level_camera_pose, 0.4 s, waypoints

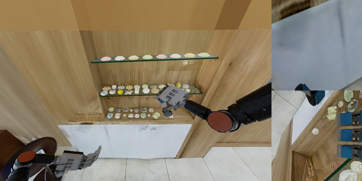R 200 414 436, 43 89 17, -2 20 -98, 39, tips -99 -62 138, -101 -114 137, -76 -131 134, -50 -148 131. L -426 765 342, -27 37 89, 96 4 27, 145, tips -105 36 147, -157 205 127, -127 222 126, -95 235 127. Base. Camera 691, 0 53 85, 100 1 0
R550603359543589517498520402039t500500500i500500500m500500500r500500500 L393691336473537589596504527145t500500500i500500500m500500500r500500500 B500500500

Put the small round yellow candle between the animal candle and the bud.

R543583365531593519488524404042m500501500 L394691336473537589596504527144 B500500499
